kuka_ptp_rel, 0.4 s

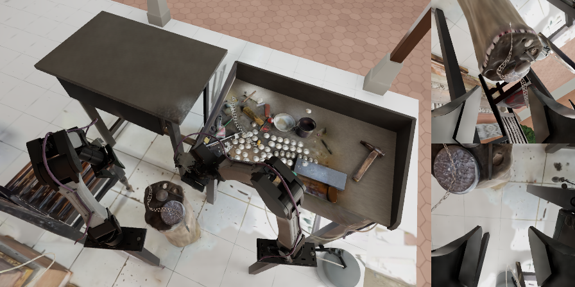R joints 51 113 66 -12 -13 -20, 248 44 16, 14 54 -83, 97 -25 -1, 59. L joints 32 112 61 -41 25 -5, 271 392 -2, 18 -38 -91, 56 -72 41, 60. Camera -147 -41 969, 52 2 -85, 8 -100 3

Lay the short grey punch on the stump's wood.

END
